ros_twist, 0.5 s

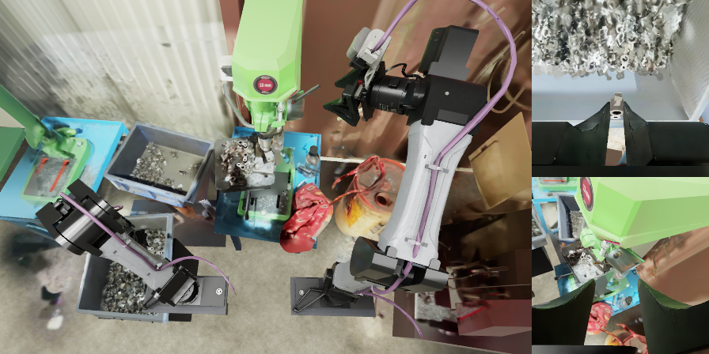R 330 -147 422, 54 79 -30, 84 -46 30, 52. L 144 404 -115, 0 27 -96, 99 14 4, 15. Camera -82 -18 831, 48 1 -88, 2 -100 0

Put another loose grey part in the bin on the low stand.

right_twist: {linear: {x: 0.000, y: 0.000, z: 0.000}, angular: {x: 0.00, y: 0.00, z: 0.00}}
right_gripper: {position: 0.052}
left_twist: {linear: {x: -0.021, y: 0.014, z: -0.114}, angular: {x: 0.00, y: 0.01, z: 0.02}}
left_gripper: {position: 0.008}
